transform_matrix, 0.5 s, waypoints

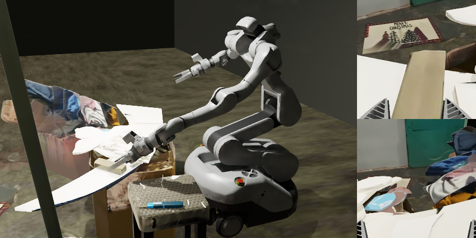R 257 -460 301, 89 -21 -40, -24 -97 -1, 119. L 787 98 36, 65 -47 -60, -59 -81 -1, 62. Camera 1025 1686 854, -32 -88 -34, -94 34 0
right matrix: 0.389 -0.237 0.890 0.257 -0.100 -0.972 -0.214 -0.460 0.916 -0.006 -0.402 0.301; gripper: 0.119
left matrix: 0.482 -0.587 0.650 0.787 -0.355 -0.810 -0.467 0.098 0.801 -0.005 -0.599 0.036; gripper: 0.062

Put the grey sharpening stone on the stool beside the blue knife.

right matrix: 0.389 -0.236 0.891 0.257 -0.099 -0.972 -0.214 -0.459 0.916 -0.005 -0.401 0.301
left matrix: 0.483 -0.588 0.649 0.774 -0.355 -0.809 -0.468 0.108 0.801 -0.005 -0.599 0.071; gripper: 0.020
